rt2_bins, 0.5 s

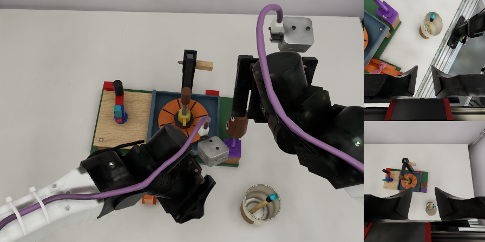R 318 -137 319, 85 2 -53, 0 -100 -3, 65. L 168 -35 137, 7 -68 -73, -81 -46 36, 41. Camera -12 22 863, 44 -4 -90, -1 -100 4

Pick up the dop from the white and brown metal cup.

0 128 128 128 128 128 128 68 131 81 128 143 102 121 142
